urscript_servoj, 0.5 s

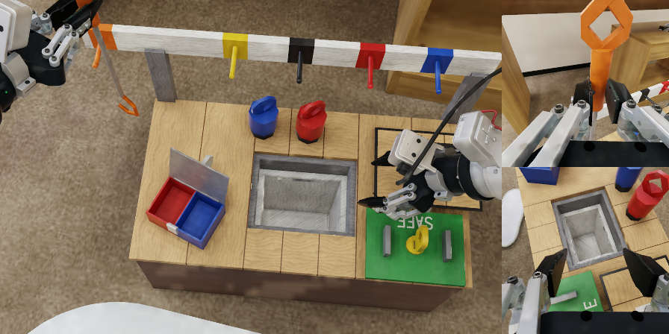R joints 21 33 -71 99 49 -22 -39, 454 -94 341, 11 61 -79, 98 -17 0, 63. L joints 119 -18 -83 -134 -80 12 -14, 490 271 598, 92 -30 -27, -31 -95 -1, 17. Camera 90 -6 1184, 38 9 -92, 22 -97 0
servoj([0.3732, 0.5694, -1.2473, 1.7246, 0.8573, -0.3851, -0.6729]) # right
rq_move(90) # right
servoj([2.0784, -0.3093, -1.4449, -2.3441, -1.3945, 0.2020, -0.2463]) # left
rq_move(212) # left

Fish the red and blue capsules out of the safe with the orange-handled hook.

servoj([0.1912, 0.5596, -1.1867, 1.8055, 1.0407, -0.3275, -0.2257]) # right
rq_move(88) # right
servoj([2.1233, 0.0629, -0.8812, -2.2534, -1.2530, -0.4344, -0.8147]) # left
rq_move(255) # left
